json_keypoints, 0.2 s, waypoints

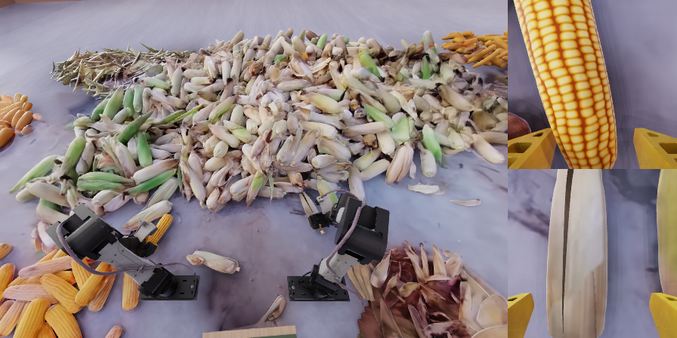R 293 -351 72, 49 13 -86, 32 -95 3, 88. L 188 434 35, 38 -26 -89, -57 -82 -1, 56. Camera -126 -64 943, 63 3 -77, 1 -100 -3
{"right": {"points": [234.2, -367.1, 175.5, 275.7, -300.0, 70.3, 309.7, -402.2, 73.7]}, "left": {"points": [142.4, 464.9, 141.7, 166.6, 402.7, 35.0, 210.0, 465.4, 35.5]}}

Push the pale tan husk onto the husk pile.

{"right": {"points": [237.7, -357.8, 143.3, 273.2, -289.0, 36.8, 305.9, -392.3, 36.2]}, "left": {"points": [142.7, 465.6, 141.4, 166.6, 402.2, 35.2, 209.9, 464.8, 34.9]}}
